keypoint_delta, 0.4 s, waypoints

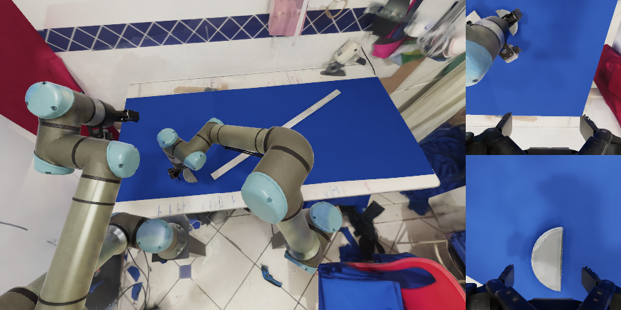R -248 963 407, 3 100 -4, 79 0 61, 87. L -397 585 453, -4 87 50, -100 1 -9, 87. Camera 1021, -2 88 47, 100 2 0

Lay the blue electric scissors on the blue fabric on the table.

R554489385486500514511499491
